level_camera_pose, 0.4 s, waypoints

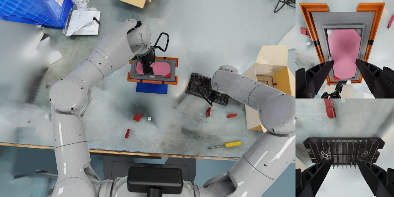R 331 968 380, 9 97 24, -94 0 34, 64. L 24 857 435, 26 96 -1, 8 -1 100, 70. Camera 1038, 0 95 31, 100 0 0
R583742345509597524406500534064 L506714359526596499508499600070

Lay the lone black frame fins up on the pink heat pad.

L506714359526597499508499600085
